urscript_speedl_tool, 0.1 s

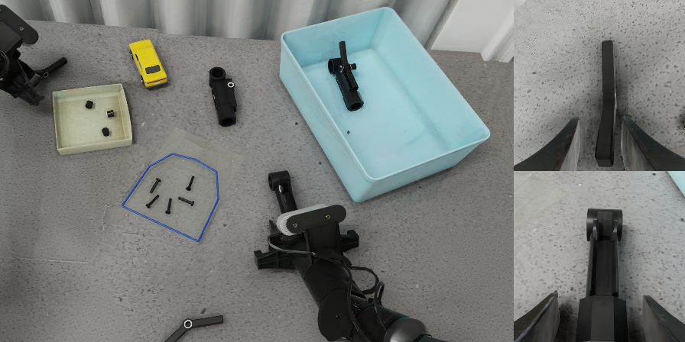R 131 696 312, -21 57 79, 97 -1 26, 57. L -327 684 572, 20 81 55, 77 22 -60, 27. Camera 714, 9 86 51, 99 -11 0

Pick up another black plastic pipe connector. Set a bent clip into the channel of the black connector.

speedl(in_tool([-0.003, 0.002, 0.002, 0.00, 0.00, 0.00]), a=5) # right
rq_move(108) # right
speedl(in_tool([-0.011, -0.009, -0.006, 0.00, -0.08, -0.02]), a=5) # left
rq_move(186) # left
